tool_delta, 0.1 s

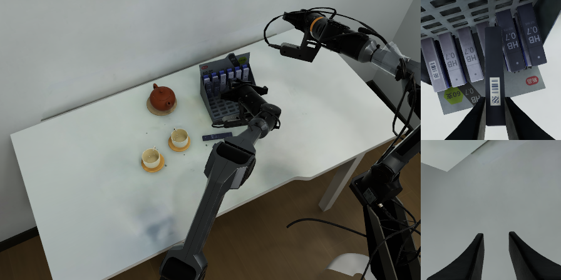R 271 786 921, -11 49 86, -96 -27 4, 26. L 78 994 858, -39 33 86, -91 -24 -33, 17. Camera 1123, 0 84 54, 100 0 0

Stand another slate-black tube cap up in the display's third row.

R500500500500500500499 L492498507501496499485
